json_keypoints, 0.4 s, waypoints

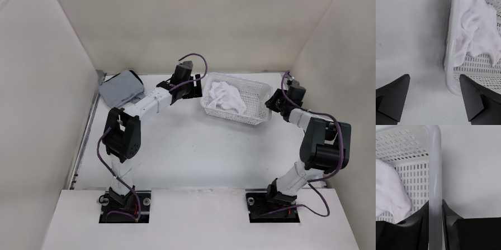R 460 -369 85, 82 0 -57, -23 -91 -33, 14. L 474 17 149, 69 -35 -64, -16 -93 34, 75. Camera -113 43 857, 50 0 -87, 0 -100 0
{"right": {"points": [361.9, -368.8, 153.8, 464.4, -353.5, 91.0, 456.4, -385.0, 79.6]}, "left": {"points": [391.5, 59.2, 224.9, 466.8, -26.7, 164.7, 481.5, 61.4, 132.4]}}

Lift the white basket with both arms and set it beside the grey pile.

{"right": {"points": [361.4, -358.1, 148.3, 457.3, -341.6, 77.3, 453.3, -360.0, 70.5]}, "left": {"points": [400.7, 60.9, 230.4, 476.3, -25.3, 171.5, 492.1, 61.7, 139.5]}}
